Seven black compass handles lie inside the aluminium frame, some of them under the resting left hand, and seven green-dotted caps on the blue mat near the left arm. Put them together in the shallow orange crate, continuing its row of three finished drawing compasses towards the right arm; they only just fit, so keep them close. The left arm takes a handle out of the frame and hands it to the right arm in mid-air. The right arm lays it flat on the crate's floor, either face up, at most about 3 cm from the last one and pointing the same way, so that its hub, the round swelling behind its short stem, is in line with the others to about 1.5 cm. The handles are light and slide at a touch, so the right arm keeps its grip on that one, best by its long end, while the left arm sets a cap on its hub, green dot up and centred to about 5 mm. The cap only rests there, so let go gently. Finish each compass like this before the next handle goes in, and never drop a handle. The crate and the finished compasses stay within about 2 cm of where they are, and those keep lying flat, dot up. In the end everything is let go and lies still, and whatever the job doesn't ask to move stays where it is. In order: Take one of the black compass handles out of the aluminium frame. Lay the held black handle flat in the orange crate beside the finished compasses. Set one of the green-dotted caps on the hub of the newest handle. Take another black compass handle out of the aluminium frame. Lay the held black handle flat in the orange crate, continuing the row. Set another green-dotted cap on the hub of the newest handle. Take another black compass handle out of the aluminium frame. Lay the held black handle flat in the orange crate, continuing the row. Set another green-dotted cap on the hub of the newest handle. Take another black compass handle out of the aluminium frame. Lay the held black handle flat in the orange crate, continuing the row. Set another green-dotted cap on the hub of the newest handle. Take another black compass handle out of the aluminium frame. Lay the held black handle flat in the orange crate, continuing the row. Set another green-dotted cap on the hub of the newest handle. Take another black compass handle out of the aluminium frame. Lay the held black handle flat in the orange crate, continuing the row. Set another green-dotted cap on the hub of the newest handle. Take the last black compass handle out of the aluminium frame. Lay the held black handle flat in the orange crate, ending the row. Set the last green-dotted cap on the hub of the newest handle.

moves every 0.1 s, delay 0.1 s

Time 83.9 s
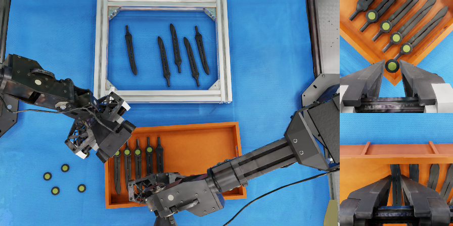C579 R503699240500599515400501492012 L477684269530592476438499422020

R501502501 L541495494
R501502501 L532495494
R501502501 L527496495
R501502501 L524496495
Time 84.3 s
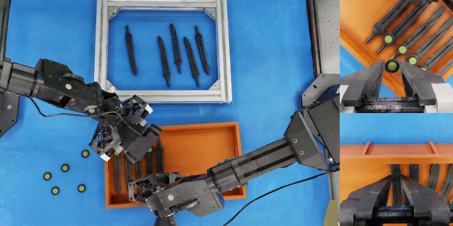C579 R503699240500599515400501492012 L489685268529592476438499422020

R501502501 L522495495
R501502501 L519494495
R501502501 L516493495
R501502501 L515493495
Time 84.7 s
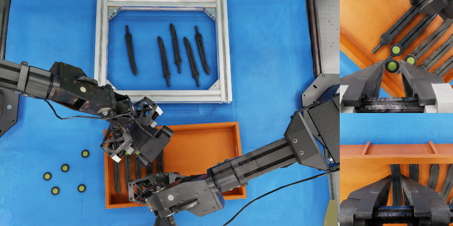C579 R503699240500599515400501492012 L494687268529592476438499422020

R501502501 L512492496
R502502500 L511493496
R501502501 L511494496
R501502500 L512495496
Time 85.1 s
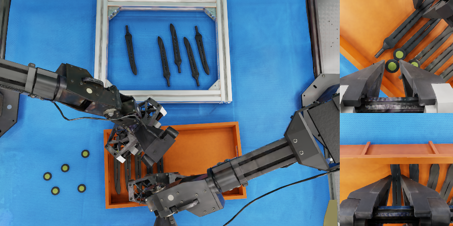C579 R503699240500599515400501492012 L496688268529593476438499422020

R501502500 L511492496499500497500
R501502501 L509491496499500497500
R501502501 L507490496499500497500
R501502501 L507489497499500497500
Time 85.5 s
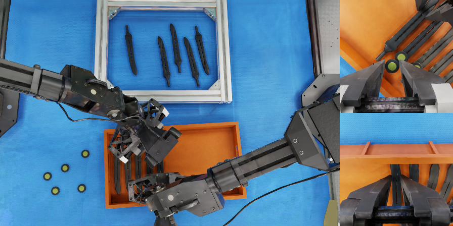C579 R503699240500599515400501492012 L497689268529593476438499422020

R501502500 L507489497499500497500
R501502500 L508489497499500497500
R501502500 L506491497
R501502500 L503493498
R501502501 L501495498
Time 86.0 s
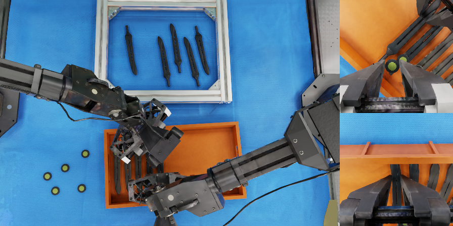C579 R503699240500599515400501492012 L499688267530592475438499421020

R501502501 L501495498
R501502501 L501495498
R501502501 L501496499
R501502500
